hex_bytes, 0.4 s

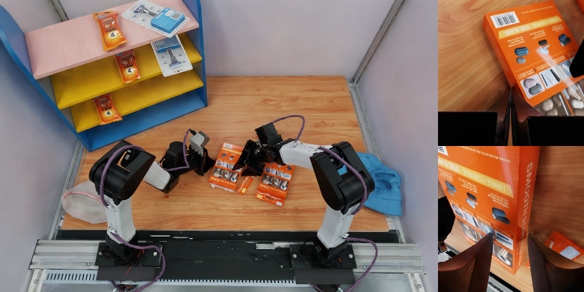R 59 940 457, -54 81 25, 76 59 -27, 41. L -39 946 491, 75 39 54, 66 -31 -69, 0. Camera 965, -2 86 51, 100 2 0

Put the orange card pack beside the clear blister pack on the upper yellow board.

80B7787A979C7FC7FF8DC7FE7E97FB7FE80580AFFF
